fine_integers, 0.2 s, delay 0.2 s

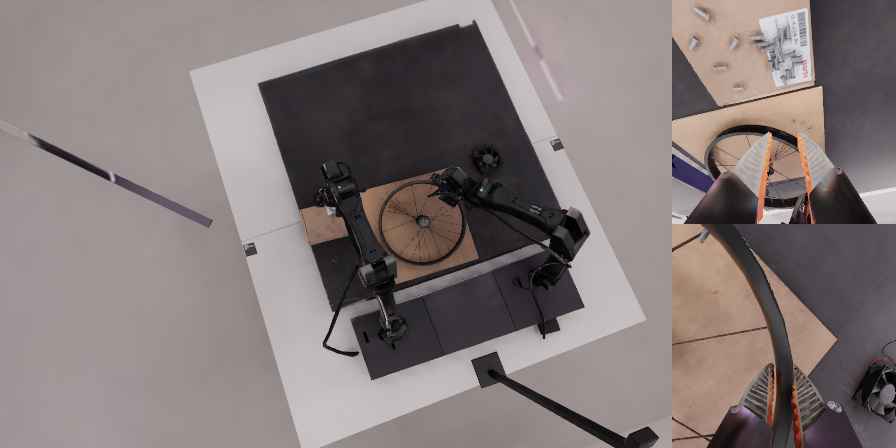R 412 -66 105, 40 1 -92, 60 -75 26, 14. L 450 285 172, 2 -20 -98, 95 -30 8, 22. Camera 196 416 1303, 18 -6 -98, -33 -94 0
41187,-6615,10525,27584,10356,5800,1386,45043,28533,17192,23959,17417,-1453,2188

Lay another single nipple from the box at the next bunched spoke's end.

41294,-6390,10627,27624,10391,5838,938,44988,34574,18795,22851,18981,847,2316
